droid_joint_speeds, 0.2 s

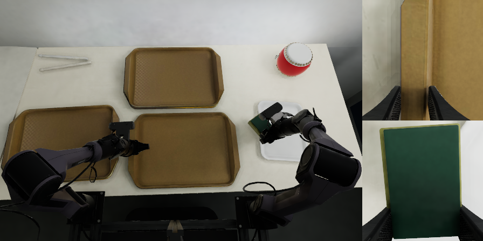R joints -30 101 -47 23 37 -76, 294 -373 66, 18 14 -97, 59 -81 -1, 57. L joints -40 92 -30 19 19 -59, 216 166 38, 25 -7 -97, 7 -99 9, 27. Camera -12 -13 942, 36 -1 -93, 3 -100 2

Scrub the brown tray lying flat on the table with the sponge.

[0.47, -0.10, 0.05, -0.02, 0.02, 0.16, 0.84, 0.00, 0.00, 0.00, 0.00, 0.00, 0.00, 1.00]
